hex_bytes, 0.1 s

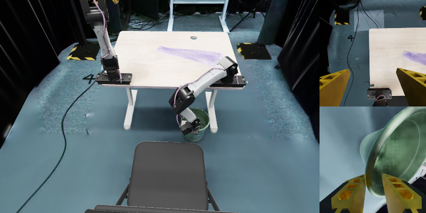R 226 1185 816, 12 90 41, 21 -43 88, 32. L -301 429 1137, 4 88 47, 100 -1 -5, 94. Camera 1383, -2 75 66, 100 2 0

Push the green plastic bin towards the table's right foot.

80781D80D7DC8117FDA9B800800800800800800000
